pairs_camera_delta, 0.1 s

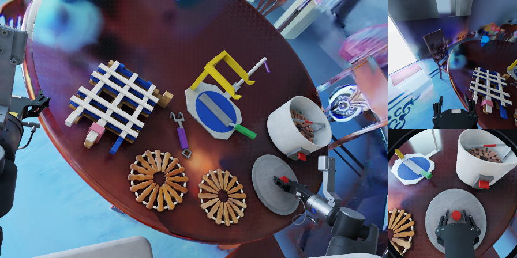R 302 175 930, -37 -26 89, 89 19 42, 43. L -333 -69 514, -35 -47 81, 87 14 46, 70. Camera 697, 46 -44 -77

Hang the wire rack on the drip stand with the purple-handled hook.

R: position x=+4 y=+3 z=-9 rotation rx=-0.2 ry=+0.0 rz=-0.2 grip=+1
